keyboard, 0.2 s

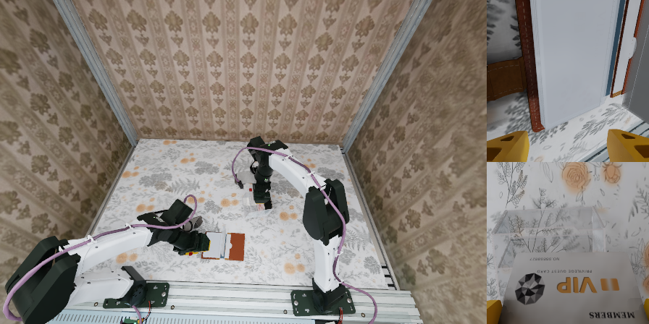R 62 722 473, -16 99 5, -9 -6 99, 85. L -142 793 262, 55 83 -6, 83 -55 -2, 47. Camera 837, 1 76 65, 100 -1 0

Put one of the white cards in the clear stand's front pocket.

R> x2
